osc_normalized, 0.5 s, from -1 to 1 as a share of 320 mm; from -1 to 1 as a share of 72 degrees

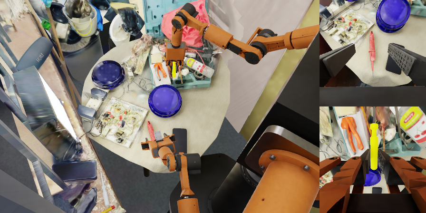R 544 -297 138, 6 -8 -99, -81 -59 0, 16. L 403 41 124, 50 -40 -77, -62 -79 1, 71. Camera 97 430 1202, 31 -42 -86, -81 -59 0

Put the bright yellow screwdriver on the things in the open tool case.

[0.052, -0.002, -0.047, -0.007, -0.005, 0.179, 0.72, 0.000, 0.000, 0.000, 0.000, 0.000, 0.000, -1.00]
